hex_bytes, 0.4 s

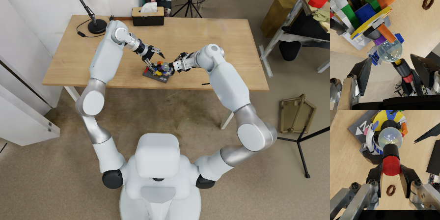R 67 743 697, -41 72 56, -33 -69 65, 25. L -16 757 716, 67 74 6, 55 -54 64, 60. Camera 877, 1 88 48, 100 -1 0

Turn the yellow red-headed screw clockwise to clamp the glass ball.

8068027FB80080080091E7AB87E7E77837BA7C5C14
